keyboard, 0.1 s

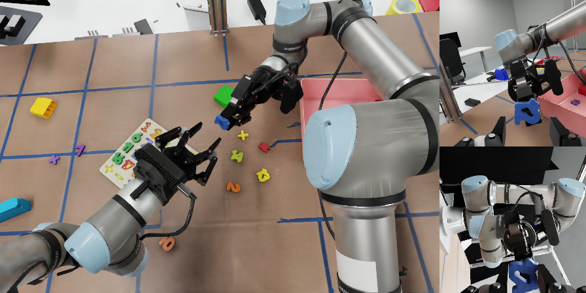R -19 555 311, -59 -20 -78, 3 -97 23, 32. L -59 541 270, 60 21 77, 75 17 -63, 48. Camera 808, -6 91 41, 100 6 0

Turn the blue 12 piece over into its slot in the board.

R> x31 L> a1
